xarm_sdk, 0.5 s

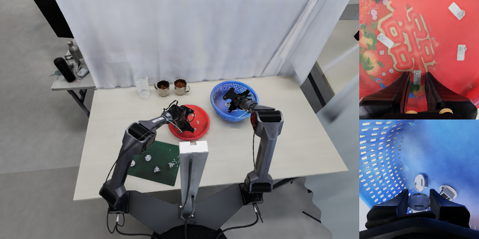R 525 -353 65, 66 -17 -74, -47 68 -57, 33. L 376 -16 21, 16 -14 -98, -63 -78 0, 24. Camera -161 35 972, 53 -3 -85, -6 -100 0
right.set_servo_cartesian([524.7, -353.4, 65.1, -142.2, 21.3, -129.6])
right.set_gripper_position(278)
left.set_servo_cartesian([376.2, -16.3, 21.2, 179.8, -12.3, -39.1])
left.set_gripper_position(204)

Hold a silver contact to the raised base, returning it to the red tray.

right.set_servo_cartesian([524.7, -360.3, 56.9, -142.2, 19.8, -130.6])
right.set_gripper_position(425)
left.set_servo_cartesian([377.3, -16.3, 22.2, 179.8, -12.3, -39.1])
left.set_gripper_position(211)
